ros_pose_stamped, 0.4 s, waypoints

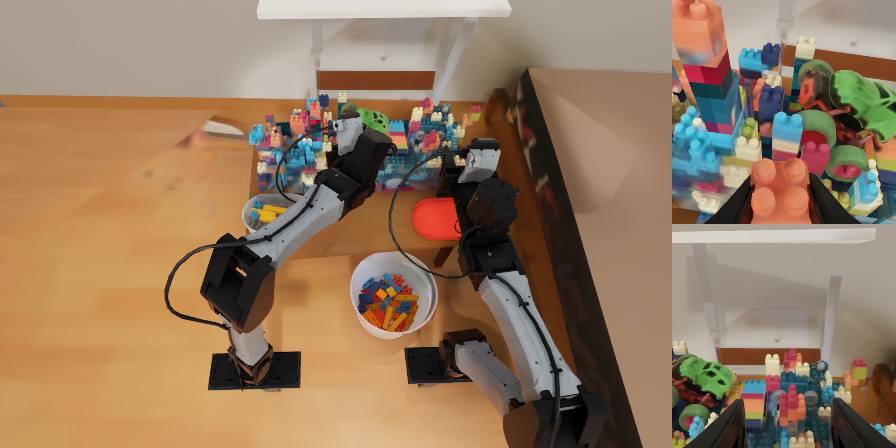R 349 -212 365, 100 0 -1, 0 -100 0, 42. L 445 9 283, 91 12 -40, 16 -99 6, 23. Camera -131 46 927, 50 -2 -87, -3 -100 0
right_pose: {position: {x: 0.3487, y: -0.2115, z: 0.3645}, orientation: {x: 0.712, y: -0.001, z: 0.703, w: 0.002}}
right_gripper: {position: 0.0422}
left_pose: {position: {x: 0.4445, y: 0.0091, z: 0.2828}, orientation: {x: -0.833, y: -0.084, z: -0.547, w: 0.017}}
left_gripper: {position: 0.0233}

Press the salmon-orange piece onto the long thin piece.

right_pose: {position: {x: 0.3485, y: -0.2116, z: 0.3647}, orientation: {x: 0.712, y: 0.000, z: 0.702, w: 0.003}}
right_gripper: {position: 0.0434}
left_pose: {position: {x: 0.5023, y: 0.0579, z: 0.3829}, orientation: {x: -0.798, y: 0.003, z: -0.603, w: -0.022}}
left_gripper: {position: 0.0000}
